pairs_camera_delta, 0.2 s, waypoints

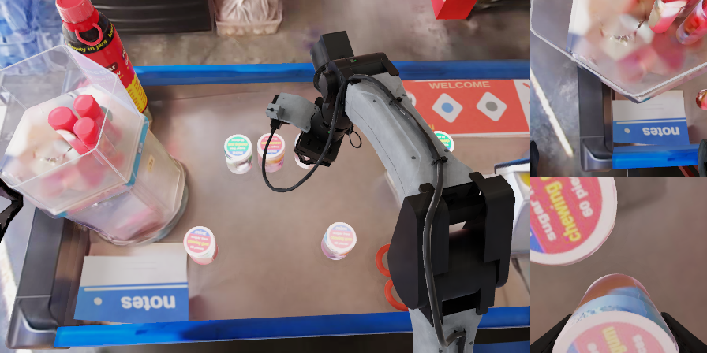R 83 -53 738, -21 31 93, 35 -86 37, 51. L -320 26 422, -1 -7 100, 100 1 1, 98. Camera 711, 0 -41 -91

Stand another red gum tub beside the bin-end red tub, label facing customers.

R: position x=-6 y=+3 z=+2 rotation rx=-0.8 ry=-2.5 rz=-0.5 grip=-6 | L: position x=+0 y=+0 z=+0 rotation rx=+0.0 ry=+0.0 rz=+0.1
